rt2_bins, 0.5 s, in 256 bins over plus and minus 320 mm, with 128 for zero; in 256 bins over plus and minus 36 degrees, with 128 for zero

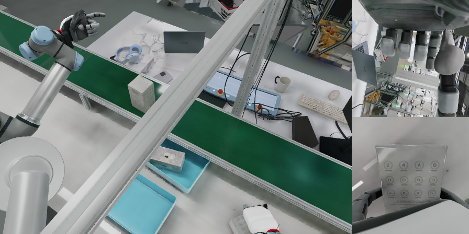R 431 -244 72, -1 0 -100, 55 84 -1, 98, tips -28 60 215, -29 180 214, -33 93 138, -54 91 136, -77 93 132. L 718 821 540, 57 -79 22, 82 53 -21, 106, tips 5 64 206, 3 192 204, 21 107 130, 41 110 127, 63 116 119. Camera 19 -113 1278, 48 33 -82, 56 -83 0

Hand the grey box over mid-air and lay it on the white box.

0 128 128 139 128 128 128 0 128 128 128 128 128 128 128 128 128 128 128 128 128 128 128 128 128 128 128 128 128 0 128 128 128 128 128 128 128 128 128 128 128 128 128 128 128
